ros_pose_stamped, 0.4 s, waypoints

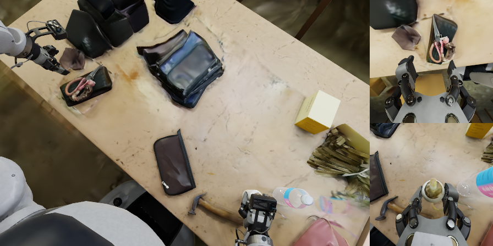R 369 -186 96, 69 44 -58, 53 -85 0, 51. L 248 634 167, 26 -2 -97, -11 -99 -1, 77. Camera 240 11 891, 20 18 -96, 67 -74 0
right_pose: {position: {x: 0.3692, y: -0.1865, z: 0.0964}, orientation: {x: -0.854, y: -0.246, z: -0.440, w: 0.129}}
right_gripper: {position: 0.0506}
left_pose: {position: {x: 0.2481, y: 0.6339, z: 0.1666}, orientation: {x: 0.990, y: -0.055, z: 0.131, w: 0.005}}
left_gripper: {position: 0.0767}

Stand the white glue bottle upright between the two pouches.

right_pose: {position: {x: 0.3702, y: -0.1877, z: 0.1246}, orientation: {x: -0.854, y: -0.244, z: -0.443, w: 0.126}}
right_gripper: {position: 0.0312}
left_pose: {position: {x: 0.2477, y: 0.6342, z: 0.1673}, orientation: {x: 0.990, y: -0.054, z: 0.132, w: 0.005}}
left_gripper: {position: 0.0776}
